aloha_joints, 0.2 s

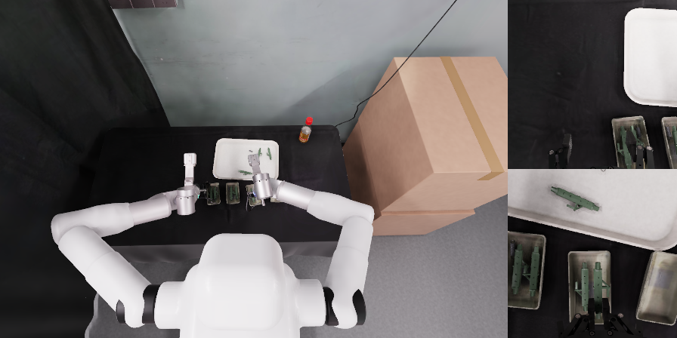R joints 68 27 -89 -91 135 31 -71, 434 -49 51, 25 5 -97, 21 -98 0, 9. L joints -86 52 115 -114 -122 1 59, 461 206 93, 58 5 -81, 8 -100 0, 69. Camera -4 -22 1184, 45 -1 -90, 1 -100 1
[-1.508, 0.910, 2.011, -1.984, -2.133, 0.023, 1.030, 0.98, 1.178, 0.471, -1.558, -1.590, 2.356, 0.541, -1.231, 0.13]

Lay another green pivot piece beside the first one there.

[-1.508, 0.910, 2.011, -1.984, -2.133, 0.023, 1.030, 1.00, 1.175, 0.476, -1.570, -1.604, 2.347, 0.524, -1.226, 0.03]
